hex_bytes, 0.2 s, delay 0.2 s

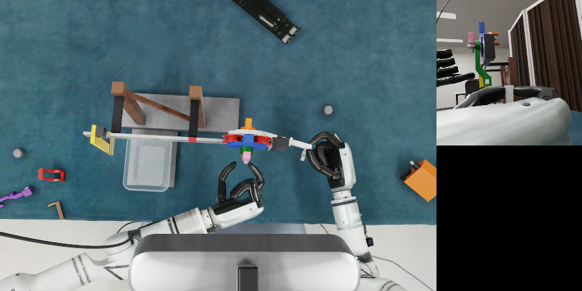R 202 948 178, -83 -46 31, 30 8 95, 9, tips 3 107 102, -9 116 134, -14 82 80, -29 82 69, -48 84 66. L 51 909 131, 7 22 97, 100 5 -8, 26, tips -5 97 111, 14 119 137, 14 82 75, 29 81 63, 47 85 58. Camera 1135, 0 98 19, 100 0 0

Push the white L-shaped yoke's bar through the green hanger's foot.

8257B48888F2832842FFF8008008008008008008008008008008008008008008007F27F98608087FC815DD87FE8087F48007EA7F8800800800800800800800800800
